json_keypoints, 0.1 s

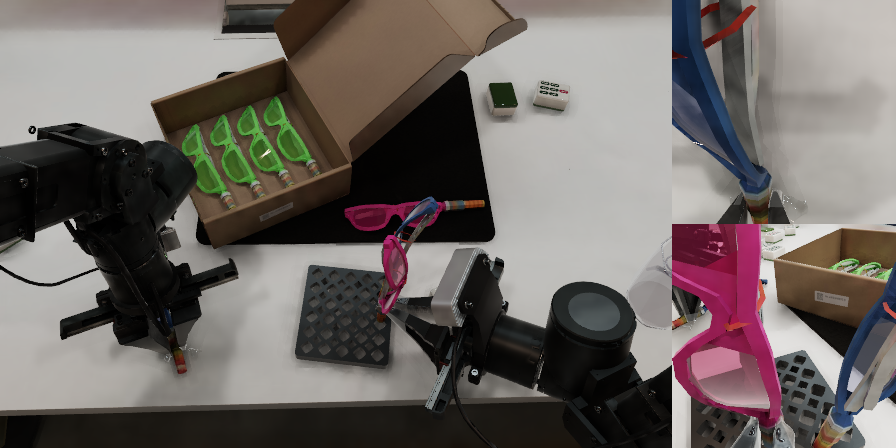R 295 -63 58, 46 86 -23, 88 -48 -4, 9. L 274 174 15, -27 -9 -96, 36 -93 -1, 10. Camera 72 3 603, 51 -1 -86, -1 -100 0
{"right": {"points": [240.1, -165.9, 86.4, 282.1, -55.9, 58.9, 307.4, -69.7, 57.7]}, "left": {"points": [306.8, 184.3, 130.4, 279.6, 159.8, 15.2, 269.0, 187.6, 15.6]}}

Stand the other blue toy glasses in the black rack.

{"right": {"points": [229.2, -163.5, 85.3, 278.6, -57.2, 58.0, 296.1, -66.5, 60.6]}, "left": {"points": [306.9, 184.2, 130.5, 277.9, 164.3, 15.3, 270.8, 183.0, 15.6]}}
